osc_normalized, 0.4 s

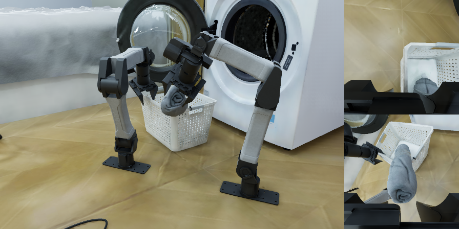R 33 46 306, 52 42 -74, 4 -88 -47, 74. L 260 271 196, 38 21 -90, 78 -60 19, 53. Camera -857 -304 629, 86 35 -37, 37 -93 -1

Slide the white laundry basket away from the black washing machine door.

[0.095, -0.006, 0.011, -0.016, -0.048, -0.068, -0.99, 0.020, -0.004, 0.000, 0.000, 0.000, 0.000, 0.01]
